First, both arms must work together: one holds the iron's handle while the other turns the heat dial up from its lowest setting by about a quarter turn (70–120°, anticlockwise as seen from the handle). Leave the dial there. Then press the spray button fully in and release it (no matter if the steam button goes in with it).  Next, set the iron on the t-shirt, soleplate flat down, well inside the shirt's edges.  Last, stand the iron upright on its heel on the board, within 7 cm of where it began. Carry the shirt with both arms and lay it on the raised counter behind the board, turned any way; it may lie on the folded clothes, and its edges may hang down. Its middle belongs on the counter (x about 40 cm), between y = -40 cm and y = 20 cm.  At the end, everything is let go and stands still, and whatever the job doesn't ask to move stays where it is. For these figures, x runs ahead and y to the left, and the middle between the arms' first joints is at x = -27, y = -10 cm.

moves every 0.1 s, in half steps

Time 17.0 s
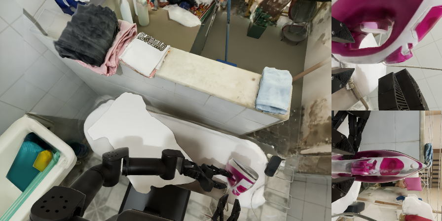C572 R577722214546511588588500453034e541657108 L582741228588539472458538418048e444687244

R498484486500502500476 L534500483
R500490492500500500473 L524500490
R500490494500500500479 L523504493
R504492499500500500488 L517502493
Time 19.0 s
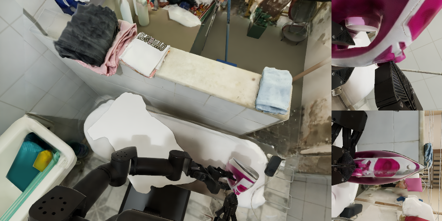C572 R579720218546512588589500454000e543656108 L589741226588538472458538418038e451685244

R509494503 L496502495
R509494503 L496502495
R509494503 L496504495
R509494503 L496504495
R509494503 L496502495
R511494503 L496502495
R509494503 L496502495
R509494503 L496502495
R509494503 L496504495
R503494491 L496494495
R497494476 L496484495
R492496469 L483468499492498502490
R490500468 L476450503487494504490
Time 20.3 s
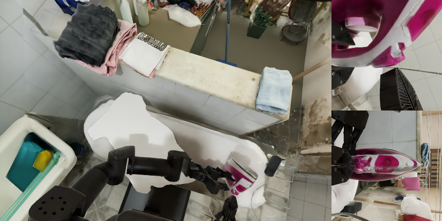C572 R577719214546510588589501453000e542655107 L585740226587542472457534416038e447685246

R490502469 L466438513480488504490
R490504469 L463428516476486503490
R490502474 L462422514473486500490
R488504476 L463420516473486500490
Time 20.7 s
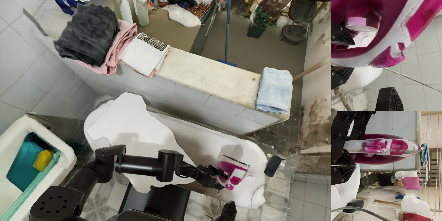C572 R575719209547510588588500453000e540653106 L574733228585545473464515408038e435686248

R490502480 L460428519473484500490
R491502480 L459430521472482498490
R493502483 L457434522470482499490
R493504485e508496500 L455436523470482499490
